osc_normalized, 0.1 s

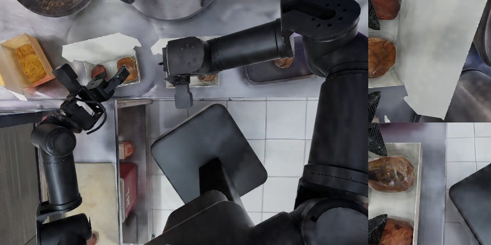R 321 -232 39, -15 -26 -96, 49 82 -30, 91. L 494 8 76, 42 -53 -73, -33 -84 42, 94. Camera 255 -169 875, -7 11 -99, -55 -84 -5

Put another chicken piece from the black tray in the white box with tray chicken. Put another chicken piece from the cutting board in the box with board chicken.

[-0.004, 0.002, 0.054, -0.003, 0.001, 0.001, -0.95, -0.074, 0.089, 0.063, 0.027, -0.049, 0.084, -1.00]
